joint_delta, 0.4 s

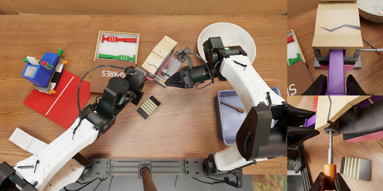R joints 5 102 75 -64 -59 -33, 306 -78 186, -8 85 -52, 58 -39 -72, 13. L joints -35 72 36 6 -1 1, 315 27 185, 71 -50 -49, -58 -82 -1, 20. Camera 55 23 816, 30 -1 -95, 0 -100 1

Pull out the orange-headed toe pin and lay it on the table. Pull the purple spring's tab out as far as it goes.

R461487486451503426487 L500489490483501496480
